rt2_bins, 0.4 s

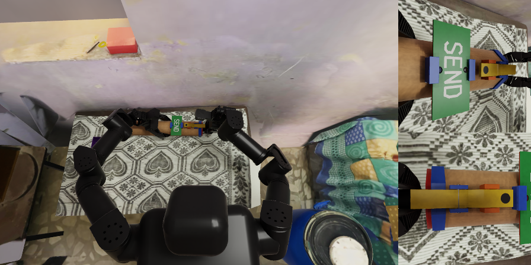R 509 -70 42, 3 33 -94, 100 -7 1, 26. L 522 139 37, -4 -71 -71, -100 6 0, 78. Camera 72 -13 1153, 35 -1 -94, -4 -100 -1

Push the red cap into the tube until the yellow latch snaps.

0 129 134 128 127 128 127 232 128 128 128 128 128 128 89
